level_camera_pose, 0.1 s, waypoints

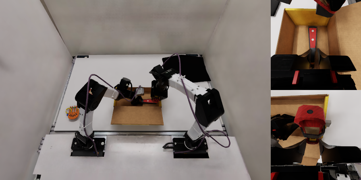R 119 823 471, -13 97 21, 99 14 -6, 44. L 32 925 506, 89 45 -3, -3 0 -100, 24. Camera 946, -2 84 54, 100 2 0
R530706368487597521599514494044 L508731377589545497497500400024

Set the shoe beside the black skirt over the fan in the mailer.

R526707368484597521599516498000 L508731376589545498498501400000
